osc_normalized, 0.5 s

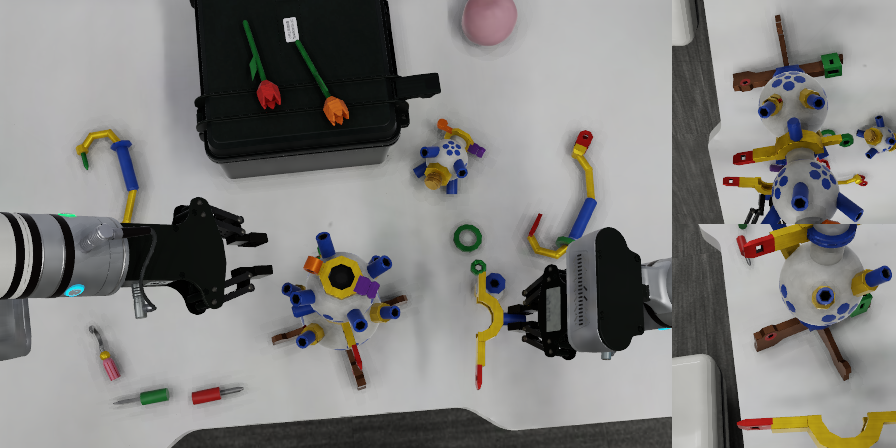R 288 -170 119, 4 48 -87, 99 -11 -1, 12. L 327 91 286, 13 -70 -70, 99 13 5, 23. Camera 160 27 977, 27 -1 -96, -5 -100 0

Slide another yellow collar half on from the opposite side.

[0.193, 0.458, 0.231, 0.024, -0.013, 0.427, 1.00, 0.114, -0.476, 0.018, -0.206, -0.083, -0.102, 0.24]
